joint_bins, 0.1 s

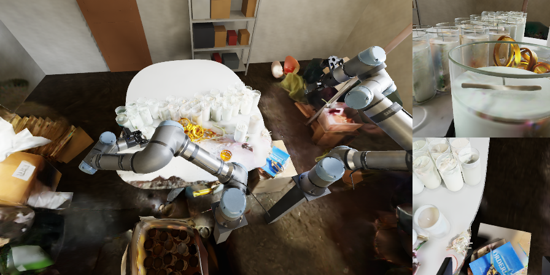R joints -72 -52 -112 -77 82 15, 371 -332 434, 50 2 -87, 1 -100 -2, 88. L joints -32 -144 -58 -130 40 156, 607 609 117, 35 -88 -31, -93 -37 1, 79. Camera -196 467 1023, 58 -19 -79, -31 -95 0

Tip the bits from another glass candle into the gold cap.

128 128 128 128 128 128 255 120 145 114 141 145 114 113
